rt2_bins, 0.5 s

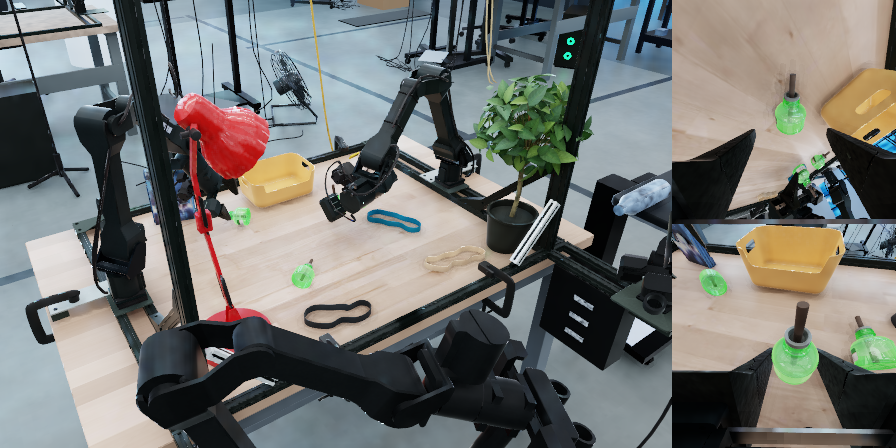R 32 -90 50, 74 18 -65, 22 -98 -1, 46. L 166 145 71, 1 -50 -86, 70 -61 37, 80. Camera -1011 598 784, 71 -46 -53, -55 -83 -1

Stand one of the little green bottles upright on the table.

0 132 130 128 131 104 131 141 128 128 128 128 128 128 0
